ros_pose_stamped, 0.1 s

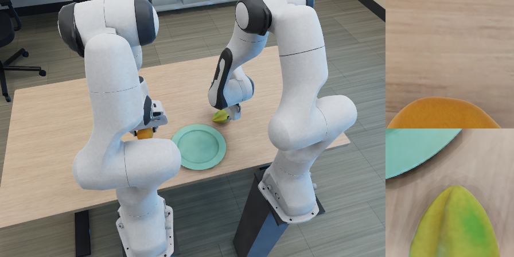R 433 -187 65, -1 0 -100, 98 21 -1, 76. L 381 189 102, -2 -1 -100, -1 -100 1, 68. Camera -409 204 1072, 60 -17 -78, -27 -96 1
right_pose: {position: {x: 0.4333, y: -0.1874, z: 0.0650}, orientation: {x: -0.628, y: -0.778, z: 0.004, w: 0.004}}
right_gripper: {position: 0.0763}
left_pose: {position: {x: 0.3806, y: 0.1888, z: 0.1022}, orientation: {x: 1.000, y: -0.006, z: -0.009, w: 0.005}}
left_gripper: {position: 0.0679}

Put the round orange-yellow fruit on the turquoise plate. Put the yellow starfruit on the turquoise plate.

right_pose: {position: {x: 0.4381, y: -0.1837, z: 0.0476}, orientation: {x: -0.629, y: -0.777, z: -0.004, w: 0.001}}
right_gripper: {position: 0.0780}
left_pose: {position: {x: 0.3809, y: 0.1888, z: 0.1023}, orientation: {x: 1.000, y: -0.006, z: -0.009, w: 0.005}}
left_gripper: {position: 0.0651}
